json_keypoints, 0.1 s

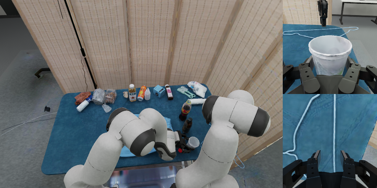R 330 -612 47, -3 4 -100, 23 -97 -5, 40. L 292 -341 53, -1 -92 -39, -100 -1 3, 61. Camera -107 28 1098, 65 -3 -76, -6 -100 -1
{"right": {"points": [333.7, -617.3, 166.4, 323.0, -582.8, 48.0, 337.1, -641.1, 45.0]}, "left": {"points": [293.0, -230.5, 99.6, 251.7, -341.5, 54.5, 332.7, -340.9, 51.8]}}

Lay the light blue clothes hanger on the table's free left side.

{"right": {"points": [326.3, -618.2, 159.9, 318.1, -588.8, 39.9, 334.2, -647.1, 39.8]}, "left": {"points": [299.2, -233.6, 94.6, 280.5, -345.5, 50.4, 321.5, -344.5, 49.7]}}
